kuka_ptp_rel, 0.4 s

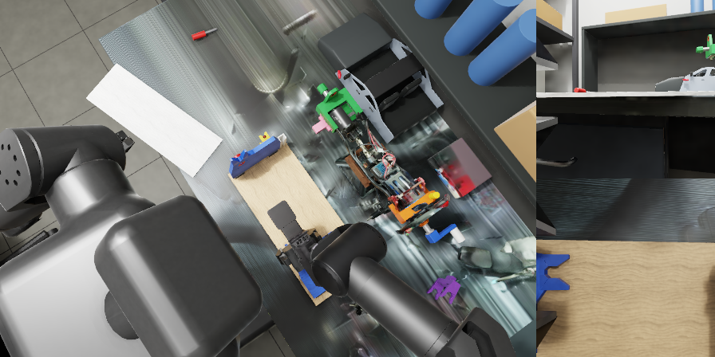R joints -90 -30 122 -127 -85 52 -20, 224 -51 78, 0 20 -98, 100 3 0, 70. L joints -132 166 -157 -54 -82 -25 82, -9 450 4, 99 17 0, 0 0 -100, 45. Camera 157 -29 1026, 10 16 -98, 84 -55 0

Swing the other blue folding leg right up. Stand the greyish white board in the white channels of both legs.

R: PTP_REL {A1 4.15, A2 2.65, A3 1.44, A4 5.05, A5 3.40, A6 -2.21, A7 0.74}
R: GRIP(70.4)
L: PTP_REL {A1 -0.21, A2 0.24, A3 0.39, A4 -3.10, A5 0.95, A6 0.30, A7 -3.53}
L: GRIP(44.1)
